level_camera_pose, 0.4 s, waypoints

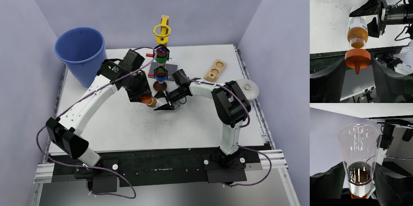R -6 835 433, -84 46 -27, 38 16 -91, 51. L -44 706 403, 33 90 28, 89 -40 21, 48. Camera 957, 0 88 47, 100 0 0
R498709358416546473538516409051 L489676351533590528589460521048

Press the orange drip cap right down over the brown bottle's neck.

R498709358416546473538516409010 L491681351531591529590462521004
